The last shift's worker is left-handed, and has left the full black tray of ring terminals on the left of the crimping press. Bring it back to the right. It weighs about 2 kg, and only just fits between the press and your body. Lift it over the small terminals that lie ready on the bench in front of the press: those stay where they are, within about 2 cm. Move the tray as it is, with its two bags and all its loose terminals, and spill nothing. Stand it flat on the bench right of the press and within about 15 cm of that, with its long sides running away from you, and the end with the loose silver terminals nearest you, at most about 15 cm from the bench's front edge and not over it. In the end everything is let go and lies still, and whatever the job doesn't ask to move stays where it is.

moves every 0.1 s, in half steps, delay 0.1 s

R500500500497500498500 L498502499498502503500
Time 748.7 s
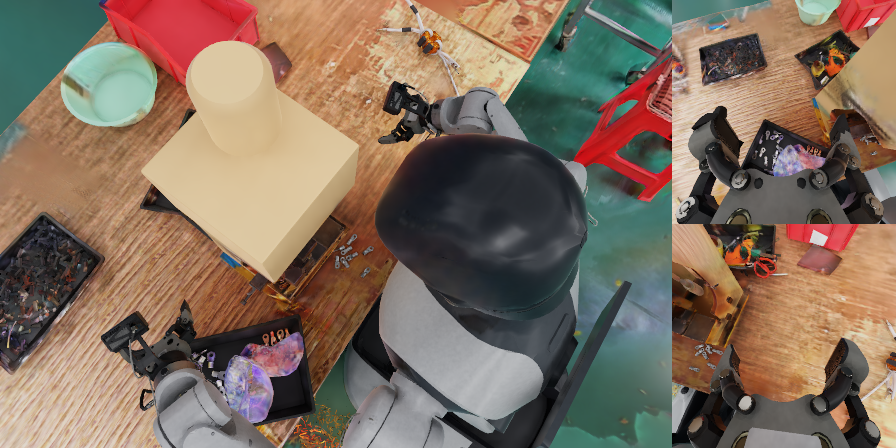C575 R528771394425560526531497595121e627763321 L414737270448557563576498565121e495749186

R499498497496500495500 L497506498497504505500
R498494496489498491500 L493512496493510512500e506478464
R495492492484498488500 L489518491490516520500e511472455
R495488497482498484500 L488528488484520523500
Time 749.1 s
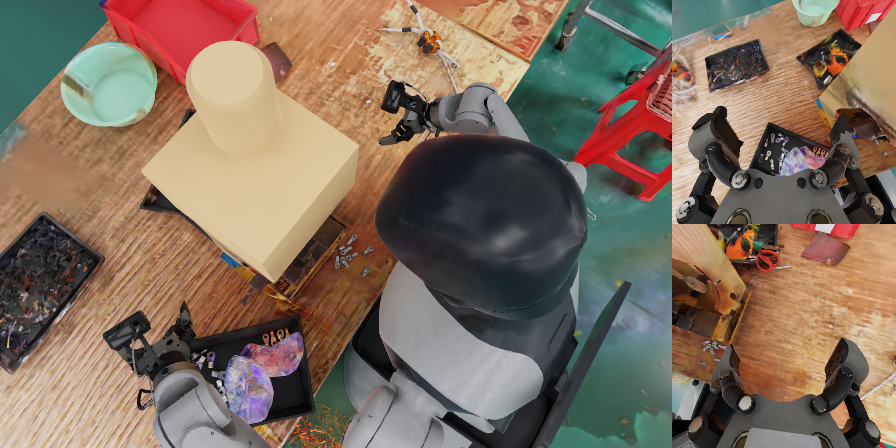C575 R528771393429567520531504595121e627763327 L414738271447554565581509558121e496747183

R494490491478498482500e520474598 L487530487484522523500
R492488493478498482500e527462607 L487528487484524523500
R501494491478496478500 L485528486485524521500
R498492492477498479500 L485526486483526520500
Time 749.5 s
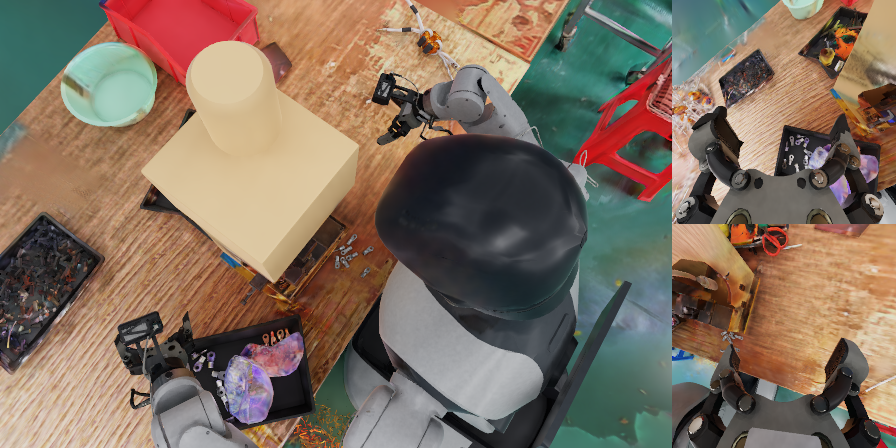C575 R527771390439579506531517593121e629758345 L412743269450553569586530540121e498744178

R494490491478500482500e517442596 L485526486483526520500
R499492490476500481500e524426599 L484526488484528518500
R503496490477498479500 L486526489482528517500
R502496489477500479500 L484524488481528516500e474448470
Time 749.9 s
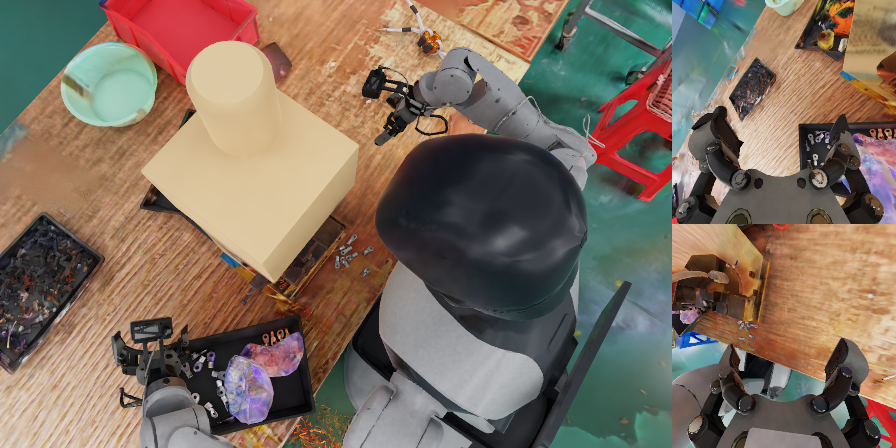C575 R526770387449585490534531589121e630747361 L410749267457555572587547517121e496740175

R498494487476502481500e500430570 L486522492482530515500e468436464
R500494488475502483500e498432562 L488528486480532514495
R503496488475504483500 L487526487481530512495
R500496484475504483500 L486520489481530512492e461432483
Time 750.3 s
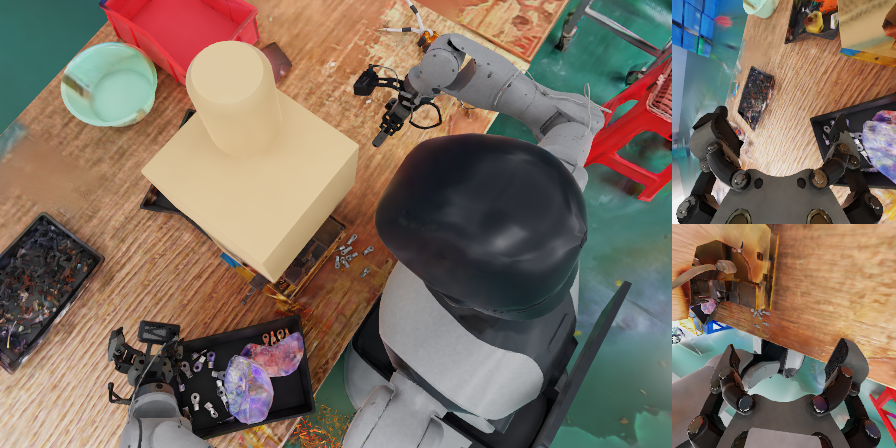C575 R526770382461587471542545579121e629735374 L408754266469560574581557487116e488728171

R498494480474504485500e485450540 L486520492481532512495e455412482
R497494482474506485500e487452537 L486526485477532512493
R499496483475508483500 L487524487479532511495
R497496477474508485500 L486518489480532509493e460452516
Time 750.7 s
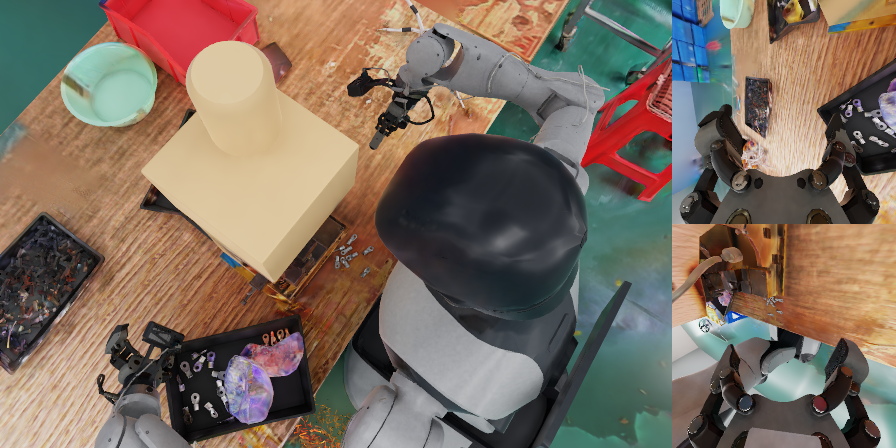C575 R525770378468585457549553569121e626729380 L407758264480567571571560463109e481718171

R498494473475508487500e487476518 L486518489480530509495e460460520
R499496471475510487500e489480514 L484516488480530509494
R498498473475510487500 L486516492479532508500
R496500467473510486500 L484514495480532506493
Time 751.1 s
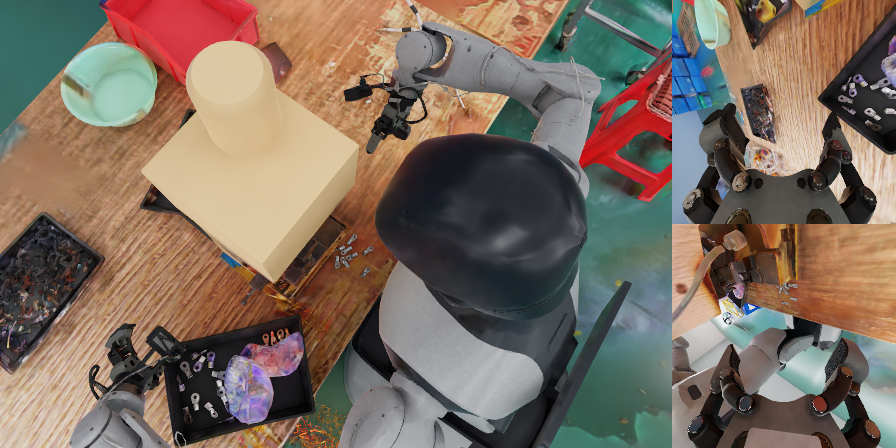C575 R525769372472578444559560554121e624726383 L406763261491577563555557439103e474713176

R495498462472512488500e492496505 L486512496481532508495
R495500457474514489495e498494503 L486514496481532508493
R497502458475514487495 L489516496481532505495
R498504452475514487493 L488514497481532505494
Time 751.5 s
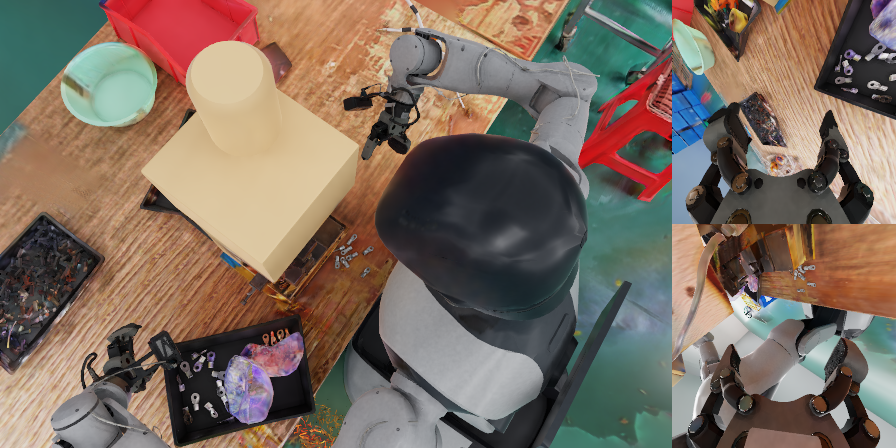C575 R524770364473568432569563535118e623727383 L404767258502585552536548420095e467711184

R497504447474514489495 L487514494480532506500e467476543
R497504440474516489493e511494497 L489516496481532505493e469472544
R496506437475516487495e515488498 L487516490478532505495
R503512434479516485492 L488516493478532505493
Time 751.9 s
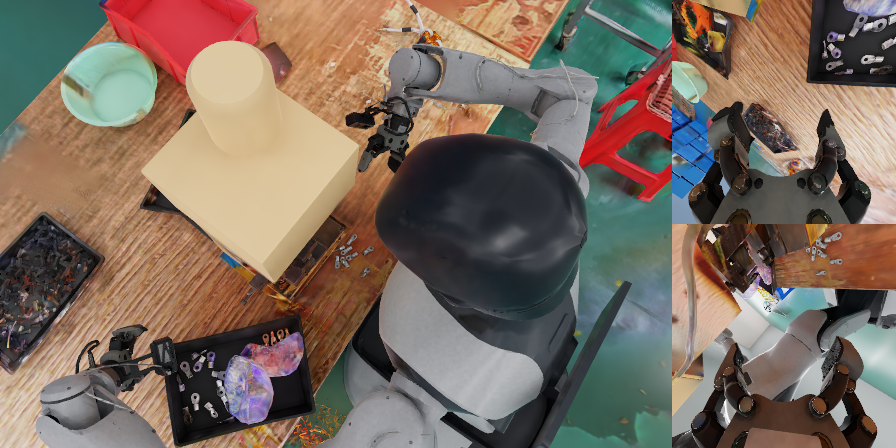C575 R523771352468555423578562512110e625729380 L402772255510593535510535407087e461708193

R498510429478518487494 L489516496479532504500
R499506451485510493500 L494510499487518502500
R498506450487508494492e510500495 L496508500490516501500e486474527
R492506439486514492493e512502491 L494512494485522502500e485470533
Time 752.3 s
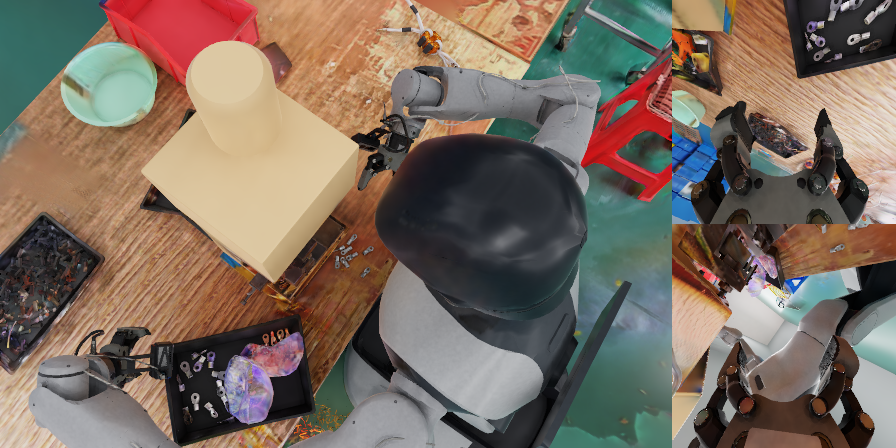C575 R522773343463549421581558499103e627731378 L401774255513596526495527404084e458706200

R501510440487510490495 L491510492484520504500
R499508436489510491492 L492510493487520502492
R493508430491512492492e509522482 L494512491485524502492
R495504431490510494495e504512489 L493512496485520502495
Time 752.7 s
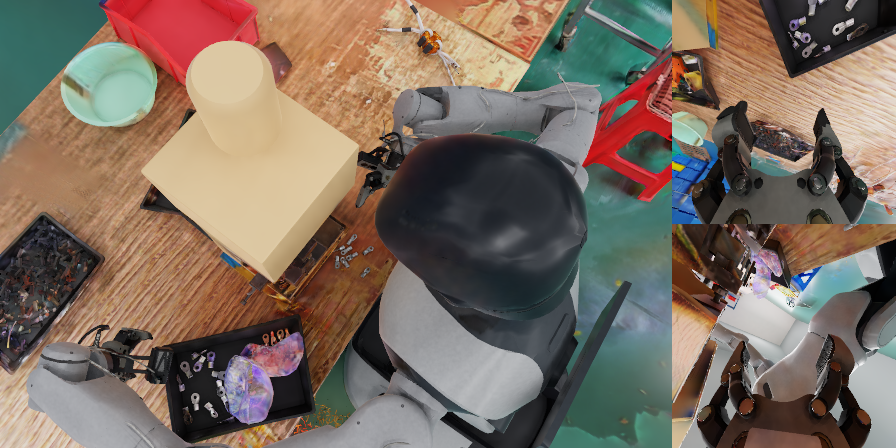C575 R521775329459546421585551486093e629735374 L399777252514598511477514404077e456702208

R495510434495506492492 L495512497487520502495e491478534
R491512429495506492493 L494514494485524502495e493476535
R490506431493506496495 L491510488484522504500
R490506431496504495492e489520491 L492512493486522503495
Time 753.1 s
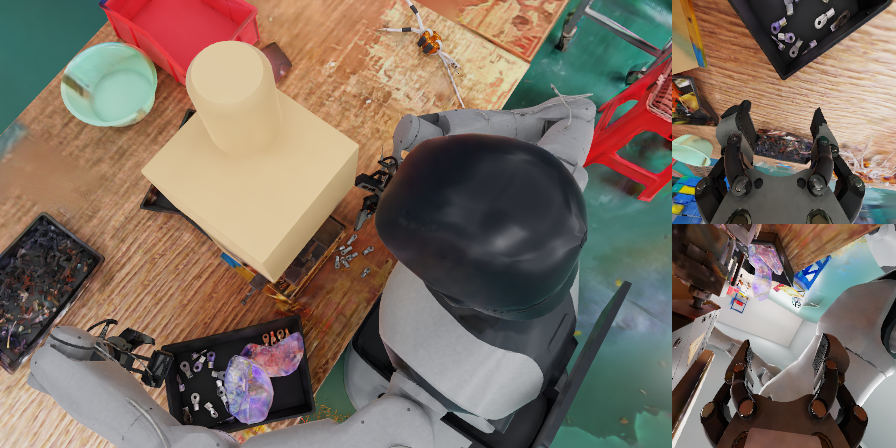C575 R519779316457546422586547480085e628741371 L397779251513599499461504408072e454701214

R490508428499504495493e480520498 L494514491485524502495
R492508437500500496495 L496514495487520502500
R488508434502498497492 L496514495487520502495e498484531
R484510430505498496493e463540484 L494516491485524502495e498482534
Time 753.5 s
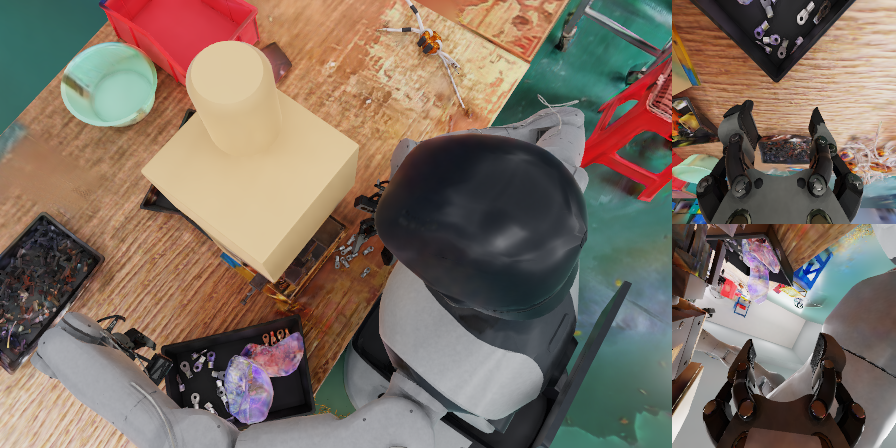C575 R517782304458550424588543480076e624747367 L396782249511599489446496416066e454700219

R485502432502498497495e460528497 L491510488484522504500
R484508437505496496491 L492512490486522503494
R482512433508494495492 L494516491487526502495
R483508436507492497495e442532488 L497518493489522503500
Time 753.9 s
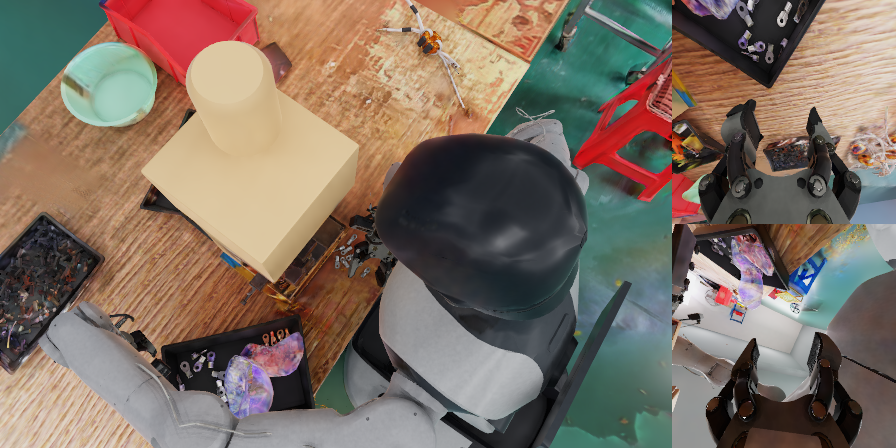C575 R514785291462555426590540484067e614754364 L394784247505597478433487427060e454698224

R478510435507490500492e432526496 L498520492489522503493e501486522
R477518437513490498492 L498522492487526502494e501484526
R478514440509490496495 L492514486486524503500
R476514439509488496491e416518489 L495518490490524501493
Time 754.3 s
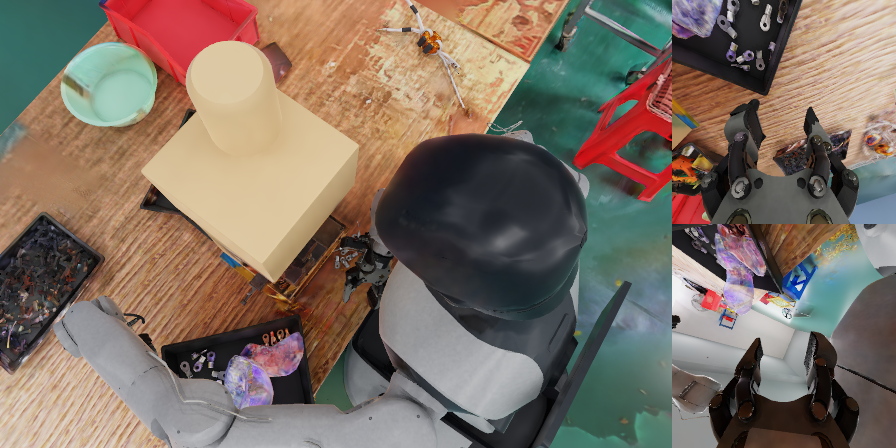C575 R511788281468561428592539492060e603760361 L393788245500596471423481439055e454697227

R472520439513486498492e404510493 L496522491490528501493
R475518445514486499494 L501524491492526502495e500486512
R473520444514486499491 L503530490497526501492e500480507
R471526440516484500491e400496480 L500528484497528501493
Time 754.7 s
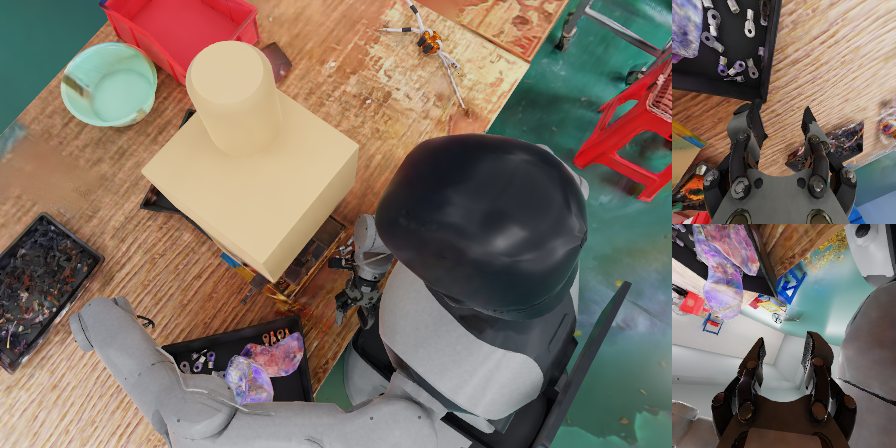C575 R506793270475569432593537504049e586762357 L392793244493594468413478455046e454696227

R473522444514486499494e403486491 L501526482497524501500
R470526454518486501500 L507532485507520497500
R465532449520486502500 L509538485516520496500e499484478
R469528451517488503500e420480470 L511536481516516496500e500482484
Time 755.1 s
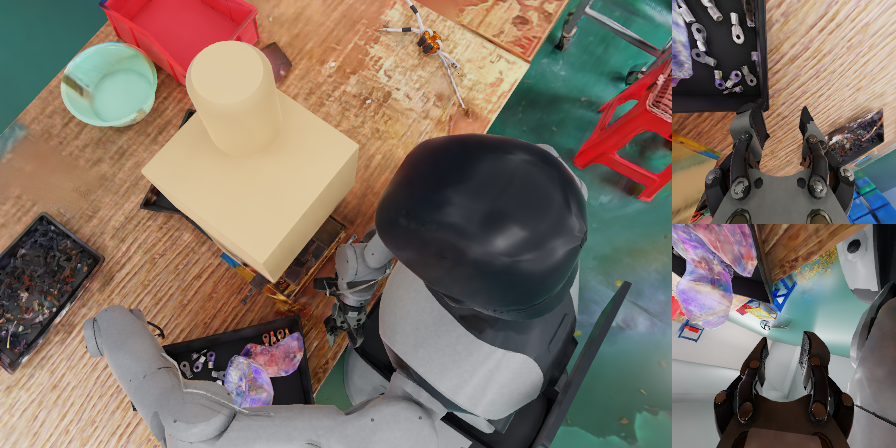C575 R500799260481577439592536517044e569761352 L392800242489596476407481470042e454694224

R468530453516492505500e421472476 L511528478516512496500
R462540458520494510500 L511528486525508494500
R467536462518496509500 L512526484523504493500
R470536461515500509500e449480465 L514524485523502493500e502496485
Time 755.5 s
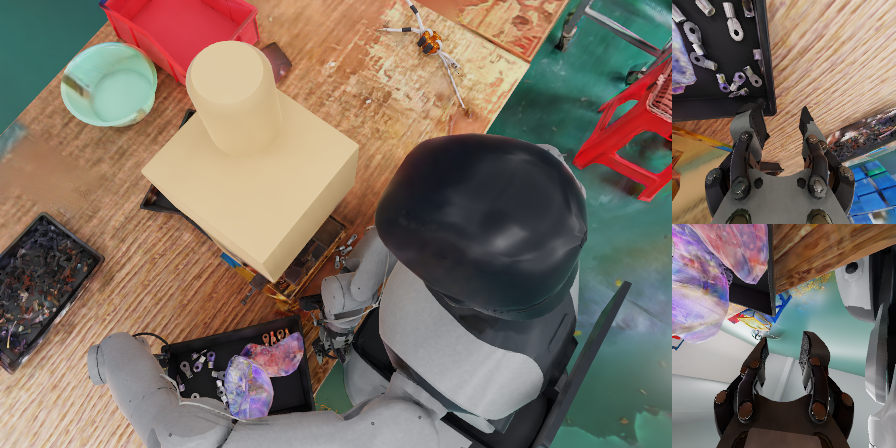C575 R493805251480583448589537525044e557757344 L394806239491599491404489474042e454692219

R466538463514504511500e451476468 L514524492523502493500e501496494
R472538474514504511500 L509518485516502496500
R481522481509502508500 L505510491511500497500
R489520484506504509500 L509512489512498496500
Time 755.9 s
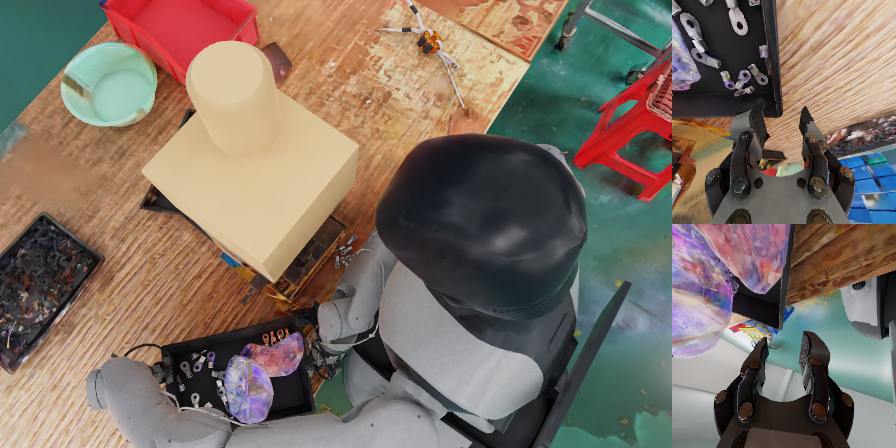C575 R487811246473585456587541526044e550755338 L396810238495600505403496474042e454693216

R488520486506508509500e489496484 L508512495515500495500e499502509
R492522486506506506500e489496484 L505510491512500496500e498500515
R489516491505504508500 L502508489508500498500
R490512494503504507500 L501504494508500498500
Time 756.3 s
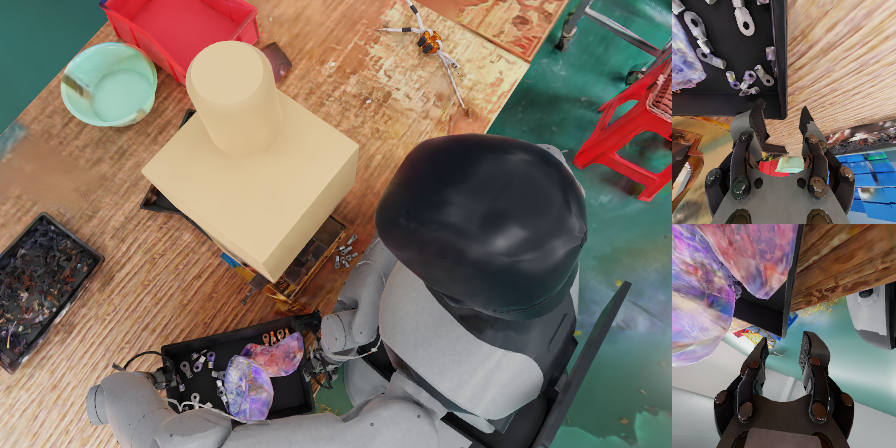C575 R484814244465585460586546523044e549755334 L398812238498599516403502474042e454693217

R495512492 L502506492507500497500e499502513
R497508493502502501500 L500504496e497498524
R496508495502504504500 L502506492502500501500
R496508495502504504500 L502504497505500499500
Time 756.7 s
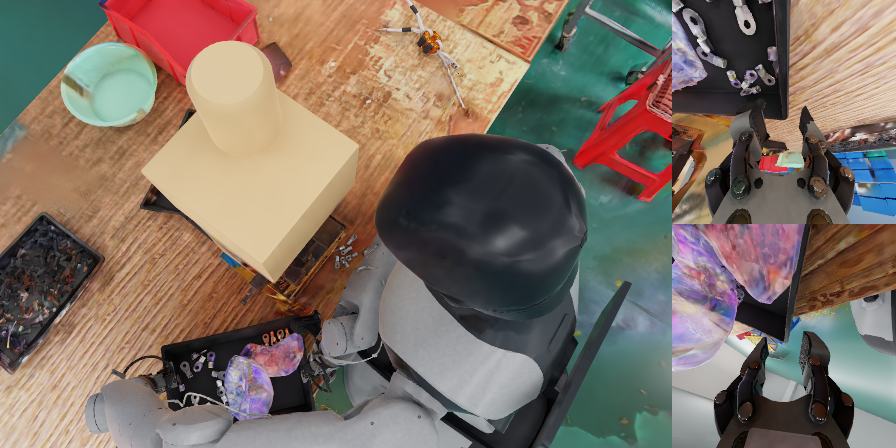C575 R483816243462585462585548522044e549755332 L398814237499598520403505474042e454694218

R496512495502504504500 L504504498507500497500
R496508495 L500504496e499504521
R501504498 Le500500523
L499502495
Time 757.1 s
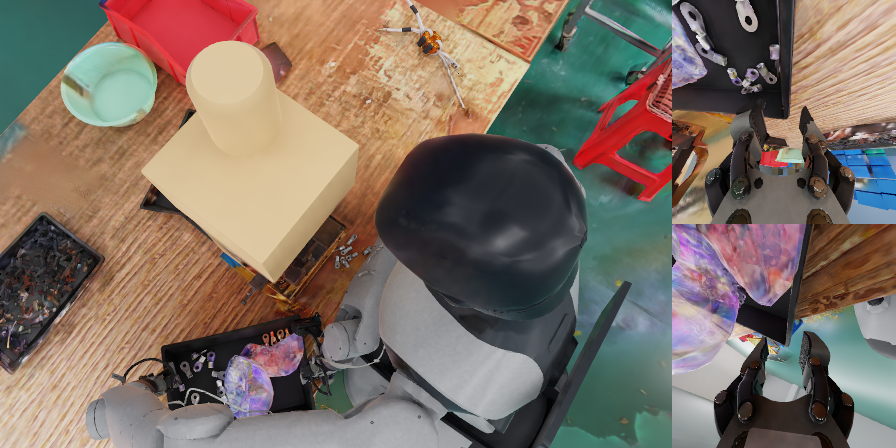C575 R483817242460584464585549521044e549755331 L399814237500597523404506474042e454695219

L498500499
hold
hold
hold
